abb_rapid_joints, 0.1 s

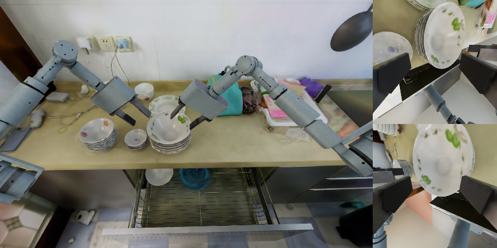R joints 10 84 42 -56 75 81 41, 747 12 194, 5 60 -80, -7 -80 -60, 88. L joints -16 80 -48 -52 -80 94 -29, 764 189 193, -5 -60 -80, -7 -80 60, 88. Base. Head 0 48. Camera 302 0 665, 67 0 -74, 0 -100 0
T_ROB_R: MoveAbsJ [10.4,83.6,41.6,-56.4,75.3,80.5,41.3], vmax, fine, tool0;
T_ROB_R: g_MoveTo 88.0;
T_ROB_L: MoveAbsJ [-16.0,79.7,-47.5,-52.4,-80.4,93.7,-28.5], vmax, fine, tool0;
T_ROB_L: g_MoveTo 87.9;
Set_base [0.0,0.0,0.0];
Set_head [0.0,47.7];

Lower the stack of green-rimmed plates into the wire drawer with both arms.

T_ROB_R: g_MoveTo 86.8;
T_ROB_L: g_MoveTo 87.0;
Set_base [10.0,1.6,-0.1];
Set_head [0.0,47.8];
